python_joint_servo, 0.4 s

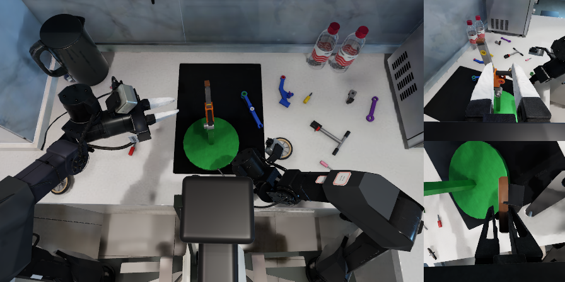R joints 51 92 -45 0 -31 79, 280 -112 127, 56 17 -81, -50 -71 -50, 10. L joints -24 85 -68 -15 -45 19, 356 68 362, 31 -94 -15, -95 -31 -3, 17. Camera 74 -20 929, 32 0 -95, -4 -100 -1
right.servo_j([0.897, 1.605, -0.793, 0.009, -0.535, 1.377])
right.gripper.move(0.010)
left.servo_j([-0.425, 1.486, -1.188, -0.257, -0.791, 0.327])
left.gripper.move(0.017)

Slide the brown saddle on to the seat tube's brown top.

right.servo_j([0.891, 1.525, -0.820, -0.363, -0.426, 1.356])
right.gripper.move(0.000)
left.servo_j([-0.432, 1.493, -1.196, -0.249, -0.790, 0.333])
